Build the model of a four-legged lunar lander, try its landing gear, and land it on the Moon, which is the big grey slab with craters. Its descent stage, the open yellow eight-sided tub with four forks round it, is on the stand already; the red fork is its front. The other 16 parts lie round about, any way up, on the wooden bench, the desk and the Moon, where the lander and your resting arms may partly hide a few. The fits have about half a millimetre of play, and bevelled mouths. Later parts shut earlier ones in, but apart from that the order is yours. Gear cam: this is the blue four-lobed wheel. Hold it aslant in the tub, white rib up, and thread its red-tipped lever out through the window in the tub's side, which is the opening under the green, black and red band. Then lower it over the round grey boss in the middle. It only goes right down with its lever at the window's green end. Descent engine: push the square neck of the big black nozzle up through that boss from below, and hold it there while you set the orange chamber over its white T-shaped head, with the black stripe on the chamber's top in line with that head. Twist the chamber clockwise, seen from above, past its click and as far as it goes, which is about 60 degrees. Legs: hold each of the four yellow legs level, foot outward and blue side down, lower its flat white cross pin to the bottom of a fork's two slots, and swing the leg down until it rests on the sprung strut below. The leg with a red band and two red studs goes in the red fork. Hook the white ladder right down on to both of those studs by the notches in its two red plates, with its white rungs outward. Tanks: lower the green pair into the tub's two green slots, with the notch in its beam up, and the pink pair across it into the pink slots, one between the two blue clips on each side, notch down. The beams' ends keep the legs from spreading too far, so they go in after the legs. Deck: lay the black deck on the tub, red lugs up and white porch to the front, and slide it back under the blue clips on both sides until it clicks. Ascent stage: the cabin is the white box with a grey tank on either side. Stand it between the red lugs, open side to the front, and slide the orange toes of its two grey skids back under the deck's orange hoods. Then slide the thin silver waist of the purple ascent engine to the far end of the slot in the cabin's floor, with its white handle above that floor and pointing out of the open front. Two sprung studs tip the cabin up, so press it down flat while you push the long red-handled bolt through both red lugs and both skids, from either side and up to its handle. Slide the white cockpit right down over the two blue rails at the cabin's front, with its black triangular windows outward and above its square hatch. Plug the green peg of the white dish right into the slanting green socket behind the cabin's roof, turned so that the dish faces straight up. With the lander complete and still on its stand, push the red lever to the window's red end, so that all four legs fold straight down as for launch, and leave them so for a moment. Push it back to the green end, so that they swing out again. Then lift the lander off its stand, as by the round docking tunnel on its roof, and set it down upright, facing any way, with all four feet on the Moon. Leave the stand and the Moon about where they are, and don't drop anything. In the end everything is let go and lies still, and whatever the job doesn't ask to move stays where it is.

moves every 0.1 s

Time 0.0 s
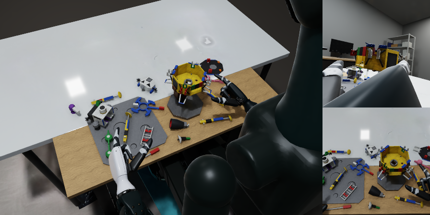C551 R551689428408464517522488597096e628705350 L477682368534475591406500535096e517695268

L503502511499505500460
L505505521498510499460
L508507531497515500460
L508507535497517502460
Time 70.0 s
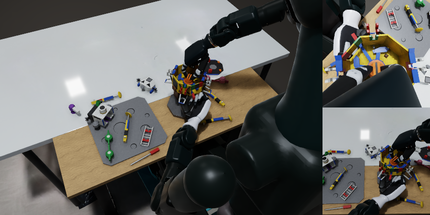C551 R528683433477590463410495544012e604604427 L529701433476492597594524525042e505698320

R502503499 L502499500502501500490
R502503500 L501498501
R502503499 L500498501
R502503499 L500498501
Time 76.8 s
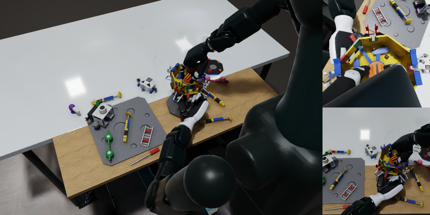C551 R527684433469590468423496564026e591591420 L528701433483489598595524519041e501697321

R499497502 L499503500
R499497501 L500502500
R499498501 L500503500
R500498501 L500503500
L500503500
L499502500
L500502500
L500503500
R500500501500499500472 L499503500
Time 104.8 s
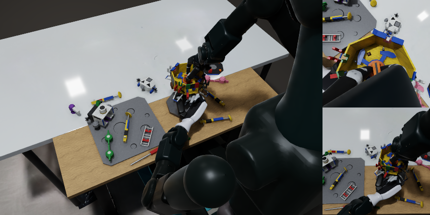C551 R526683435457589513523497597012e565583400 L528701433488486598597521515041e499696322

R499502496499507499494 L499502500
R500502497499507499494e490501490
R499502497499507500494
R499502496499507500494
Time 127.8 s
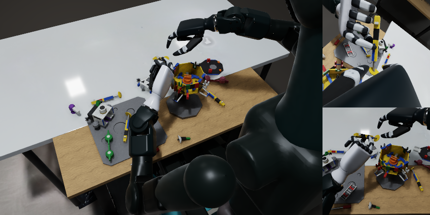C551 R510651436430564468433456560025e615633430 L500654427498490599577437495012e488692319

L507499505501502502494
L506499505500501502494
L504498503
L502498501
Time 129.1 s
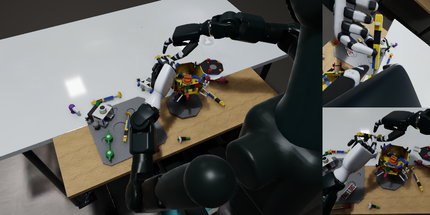C551 R506656434432566468432458560025e611635429 L502654428500490599579439493012e488691321

R496505497
R495505497
R495505496
R495505497
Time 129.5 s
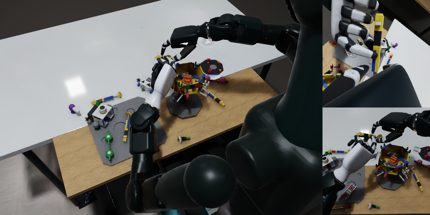C551 R505657433432566468431458559025e610636429 L502654428500490599579439493012e488691321

R497503498
R499501499
hold
hold
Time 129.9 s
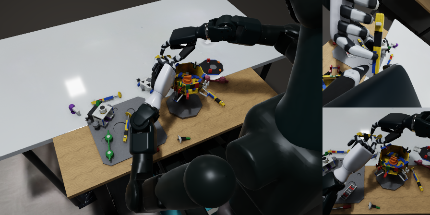C551 R504658432432566468431458559025e609636429 L502654428500490599579439493012e488691321

R500500500499500500471
R500500500499500500471
R500500500500500500493
R500500500500500500495
R500500500499500500495
R500500500499500500495
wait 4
L500500500501500500526
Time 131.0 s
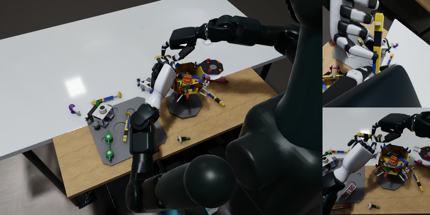C551 R504658432432566468431458560011e609636429 L502654428500490600579439494013e488691321

L500500500501500500526
L500499500500500500516
L500500500500501501505
hold
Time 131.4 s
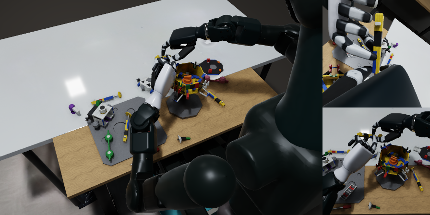C551 R504658433432566468432458560011e609636429 L503653428501489599579439493026e488691321

hold
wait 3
L500501496
L500502493499500500500
L500503487
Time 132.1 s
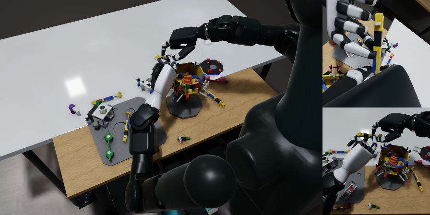C551 R504658433432566468432459560011e609636429 L503653427502489599579439492026e487691321

L501504484
L499504488
L499504490
L499503491
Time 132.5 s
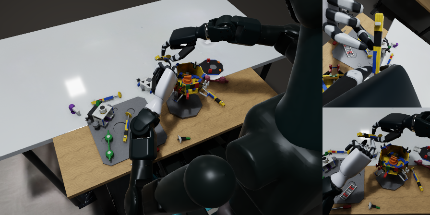C551 R504658433432566468432459560011e609636429 L504653422502489599579440492026e487692316

L499503491
L498504492
L498504492
L499503491499499499500
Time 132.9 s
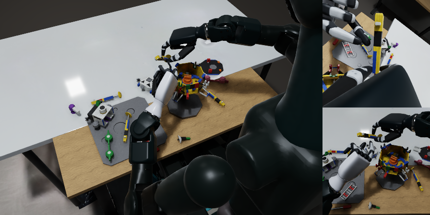C551 R504658433432566468432459560011e609636429 L504654419502489599579439492026e487693313

L498503493
L498503497
L498503499
L499502500
L499502500
L498501500
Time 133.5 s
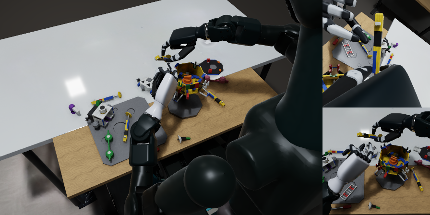C551 R504658433432566468432459560011e609636429 L504654418501490599579439493026e487693312

hold
hold
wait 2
R498497509504502506495
R495494518507504511495
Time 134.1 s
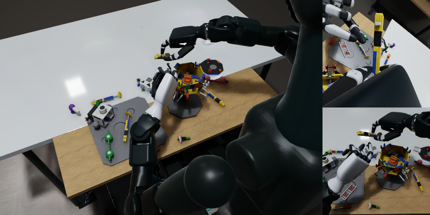C551 R503657434430564470433455560011e609637429 L503654418501490600579439493026e487693312

R498496524508506513495
R502499526509506513495
R507501528509507512495
R510502528509508511495
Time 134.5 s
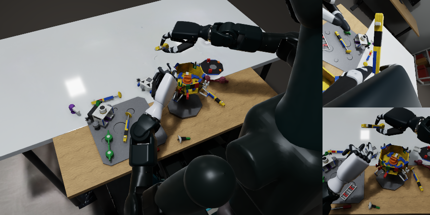C551 R503654444415551485450434556011e613644427 L503654418501490600579439493026e487693312

R513503528510509511495
R516504529510509511495
R520506528510509510495
R523507529510510509495e516528489
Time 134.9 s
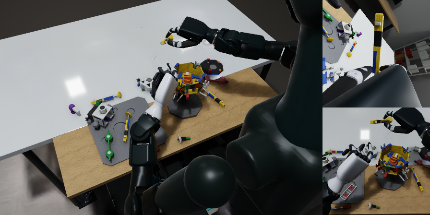C551 R508652454407537502468418548011e619651425 L503654418501490600579439493026e487693312

R528510528511511507495e518530487
R530515525510511507495
R532520520510510505495
R535519520511511504495
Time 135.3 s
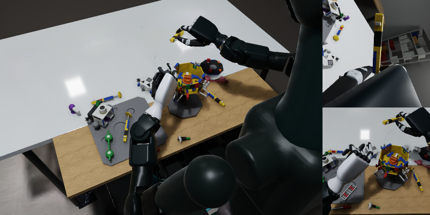C551 R518654463405525520483408536011e625660421 L503654418501490600579439493026e487693312

R526513515507508501495
R526515512507507500495e513524484
R531514512511508501495e515528480
R526521508506506501495
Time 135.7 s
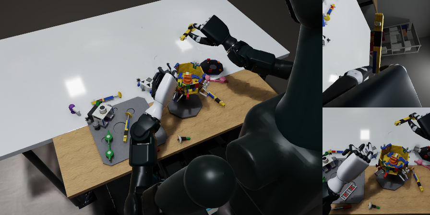C551 R529656469408518534490404524011e630667416 L503654418501490600579439493026e487693312

R526530504505506497495
R530523505509508497495
R529518505509507498495e514522480
R530522504508506497495e514524477
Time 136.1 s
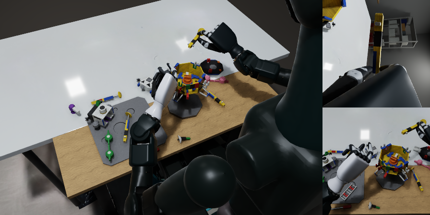C551 R539661471412515544489401512011e636673411 L503654418501490600579439493026e487693312

R528527501505506497495
R522529496504504496495
R516522497504503497495
R512519498503503497495e501517483
